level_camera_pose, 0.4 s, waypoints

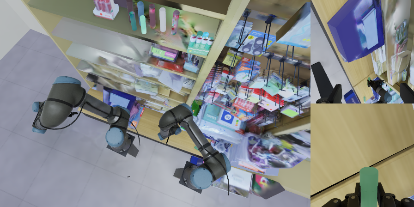R 194 1824 442, 17 99 -2, 71 -11 69, 27. L -628 1289 469, 58 77 26, 45 -57 69, 88. Camera 1875, 0 93 37, 100 0 0
R549956360517599498571489569027 L343822367558577526545443569088

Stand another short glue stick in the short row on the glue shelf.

R538916359513597520575477561000
